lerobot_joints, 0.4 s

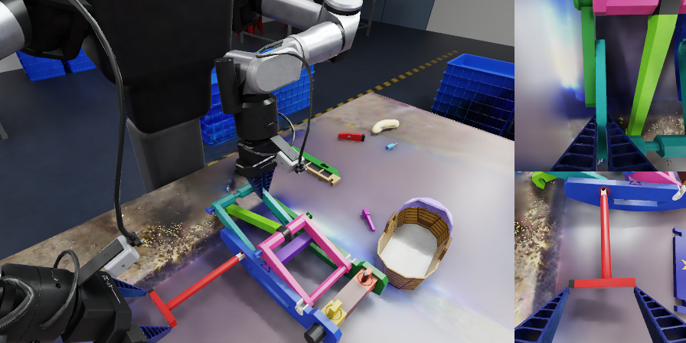R joints -62 -69 81 -57 -148 65 154, 399 -278 55, 1 70 -71, 100 4 5, 87. L joints -80 40 -77 -114 66 84 -7, 313 38 75, 19 0 -98, 4 -100 1, 12. Camera 720 -321 550, -61 51 -60, 64 77 0
{"right_j1.pos": -62.4, "right_j2.pos": -68.9, "right_j3.pos": 81.0, "right_j4.pos": -57.4, "right_j5.pos": -148.3, "right_j6.pos": 65.5, "right_j7.pos": 154.3, "right_grip.pos": 84, "left_j1.pos": -80.3, "left_j2.pos": 39.8, "left_j3.pos": -77.1, "left_j4.pos": -113.8, "left_j5.pos": 65.6, "left_j6.pos": 83.8, "left_j7.pos": -7.5, "left_grip.pos": 12}

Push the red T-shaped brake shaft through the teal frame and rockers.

{"right_j1.pos": -64.5, "right_j2.pos": -69.5, "right_j3.pos": 84.8, "right_j4.pos": -59.7, "right_j5.pos": -150.5, "right_j6.pos": 63.1, "right_j7.pos": 154.5, "right_grip.pos": 45, "left_j1.pos": -80.3, "left_j2.pos": 39.8, "left_j3.pos": -77.1, "left_j4.pos": -113.8, "left_j5.pos": 65.6, "left_j6.pos": 83.8, "left_j7.pos": -7.5, "left_grip.pos": 0}
